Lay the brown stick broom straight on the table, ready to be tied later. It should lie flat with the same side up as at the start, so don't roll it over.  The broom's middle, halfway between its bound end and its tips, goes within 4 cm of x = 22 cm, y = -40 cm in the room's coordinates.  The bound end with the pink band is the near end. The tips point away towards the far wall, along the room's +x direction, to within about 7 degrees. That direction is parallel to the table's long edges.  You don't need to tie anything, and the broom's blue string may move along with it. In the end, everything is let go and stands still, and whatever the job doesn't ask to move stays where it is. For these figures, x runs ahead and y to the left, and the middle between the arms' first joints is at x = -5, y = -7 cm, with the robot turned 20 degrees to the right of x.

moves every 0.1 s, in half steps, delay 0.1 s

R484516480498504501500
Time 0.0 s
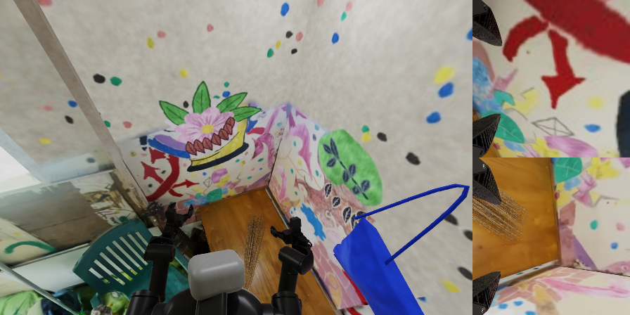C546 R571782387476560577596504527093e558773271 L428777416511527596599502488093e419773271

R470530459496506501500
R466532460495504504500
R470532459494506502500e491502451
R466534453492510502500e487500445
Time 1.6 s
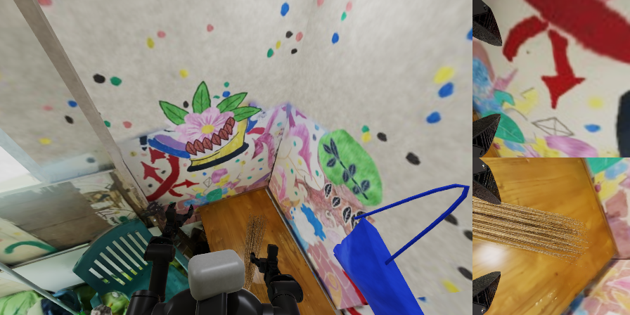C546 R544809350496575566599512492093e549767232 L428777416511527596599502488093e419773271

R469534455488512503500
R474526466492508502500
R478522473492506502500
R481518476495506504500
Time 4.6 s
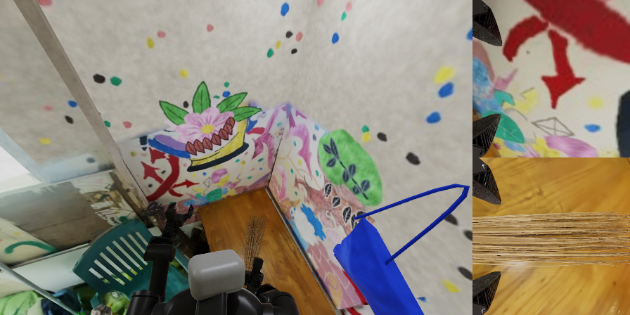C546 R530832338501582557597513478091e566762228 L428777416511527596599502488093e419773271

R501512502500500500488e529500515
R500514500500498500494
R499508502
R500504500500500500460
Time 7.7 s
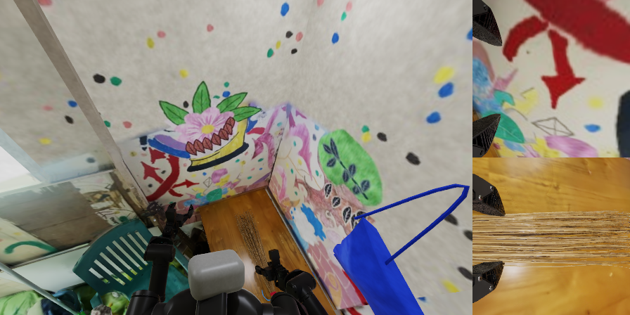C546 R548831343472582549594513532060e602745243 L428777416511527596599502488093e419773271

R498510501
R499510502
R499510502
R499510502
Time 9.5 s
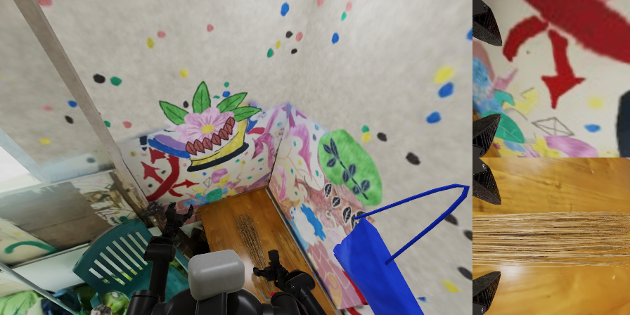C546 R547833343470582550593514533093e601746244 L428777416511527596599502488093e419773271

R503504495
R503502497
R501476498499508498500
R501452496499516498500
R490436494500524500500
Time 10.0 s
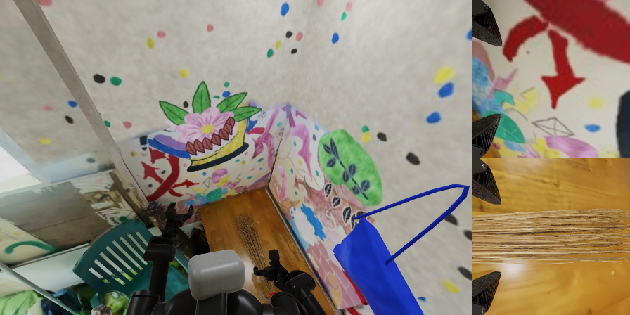C546 R548829343474582551595513527093e599747242 L428777416511527596599502488093e419773271

R490436492500528500500
R479446491501526502500
R479456491500522500500e443536474
R485478492498512501500e461524486
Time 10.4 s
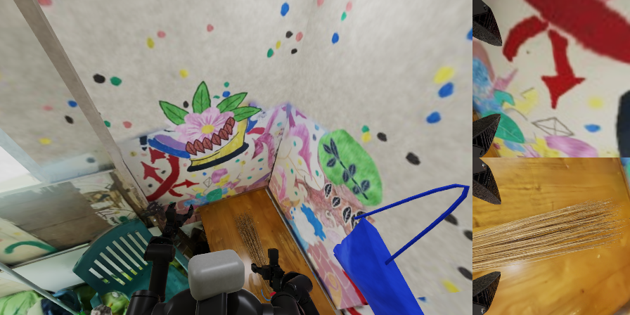C546 R545818341485582554599513509093e593752237 L428777416511527596599502488093e419773271

R494490502
hold
hold
R501502496
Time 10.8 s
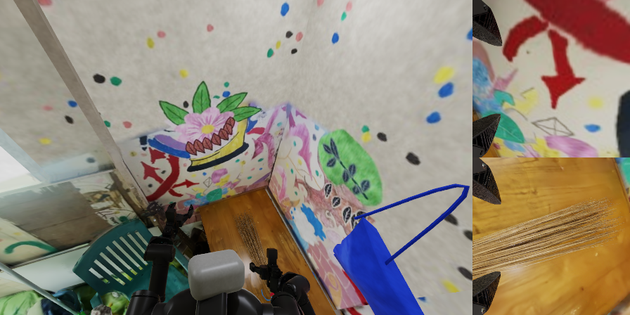C546 R544816342485582555599513507093e589754235 L428777416511527596599502488093e419773271

R501502496
hold
hold
hold
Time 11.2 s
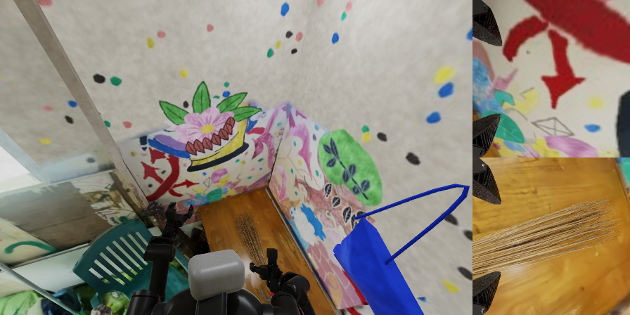C546 R544816342485582555599513507093e589754235 L428777416511527596599502488093e419773271

hold
hold
hold
hold
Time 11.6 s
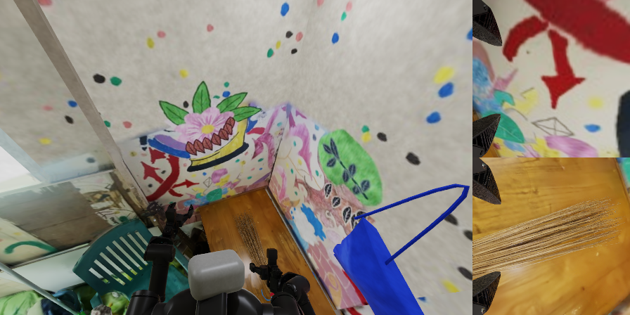C546 R544817342485582555599513507093e589754235 L428777416511527596599502488093e419773271

hold
hold
hold
hold
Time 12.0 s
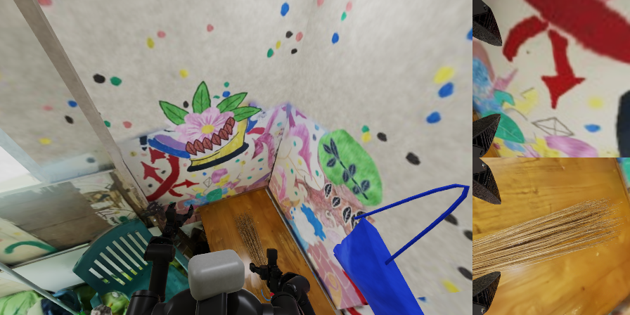C546 R544817342485582555599513507093e589754235 L428777416511527596599502488093e419773271

done
